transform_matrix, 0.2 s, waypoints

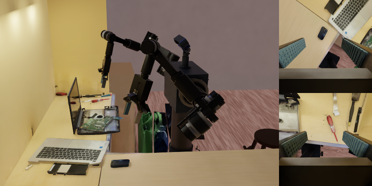R 535 -356 134, 21 0 -98, 3 -100 1, 84. L 429 428 228, 31 5 -95, 43 -90 9, 84. Base. Camera 578 1723 832, -14 -93 -34, -99 15 0
right matrix: 0.976 0.028 0.215 0.535 0.030 -1.000 -0.004 -0.356 0.215 0.011 -0.977 0.134; gripper: 0.084
left matrix: 0.851 0.426 0.307 0.429 0.432 -0.900 0.051 0.428 0.298 0.089 -0.950 0.228; gripper: 0.084
base: 0.000 0.000 0.000

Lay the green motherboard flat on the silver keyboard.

right matrix: 0.976 0.031 0.217 0.535 0.033 -0.999 -0.007 -0.357 0.217 0.014 -0.976 0.135
left matrix: 0.895 0.331 0.300 0.458 0.330 -0.942 0.053 0.385 0.300 0.052 -0.953 0.229
base: -0.001 0.000 0.000
